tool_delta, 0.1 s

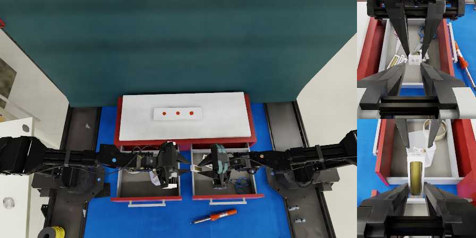R 76 805 158, -82 58 -2, -2 0 100, 19. L 29 765 159, 85 52 4, 4 1 -100, 20. Camera 1012, 0 91 41, 100 0 0

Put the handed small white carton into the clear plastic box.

R502500499500500500485 L499500502500500500499
